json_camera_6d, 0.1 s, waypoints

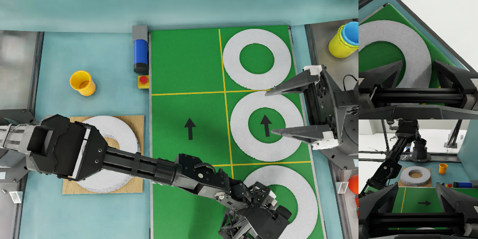R 179 -14 519, -99 10 11, -6 -96 26, 67. L 197 265 674, 55 64 54, -65 73 -20, 58. Camera 769, -1 -28 -96
{"right": {"position": [0.179, -0.014, 0.519], "rotation": [-0.131, -0.254, -0.958, -0.065, -0.962, 0.264], "gripper": 0.067}, "left": {"position": [0.197, 0.265, 0.674], "rotation": [0.529, 0.241, -0.814, -0.648, 0.734, -0.204], "gripper": 0.058}}

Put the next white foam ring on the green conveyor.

{"right": {"position": [0.179, -0.014, 0.519], "rotation": [-0.130, -0.254, -0.958, -0.066, -0.962, 0.264], "gripper": 0.067}, "left": {"position": [0.197, 0.260, 0.655], "rotation": [0.526, 0.237, -0.817, -0.640, 0.743, -0.197], "gripper": 0.058}}
